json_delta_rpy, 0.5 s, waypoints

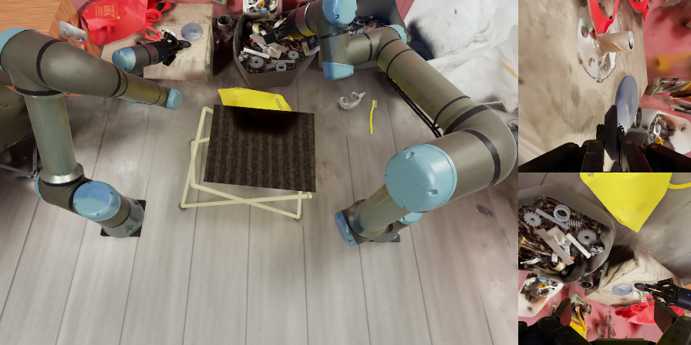R 518 -68 397, 54 46 -71, -64 77 0, 88. L 695 316 159, 77 -41 -50, 44 -23 87, 14. Camera -282 -15 1104, 40 -1 -92, 1 -100 2

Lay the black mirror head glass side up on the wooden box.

{"right": {"position": {"x": 0.8, "y": 0.0, "z": -1.2}, "rotation": {"roll": -0.1, "pitch": 0.1, "yaw": 0.0}}, "left": {"position": {"x": 0.0, "y": -0.2, "z": -6.6}, "rotation": {"roll": 0.1, "pitch": -0.1, "yaw": -0.1}, "grip": 0.31}}
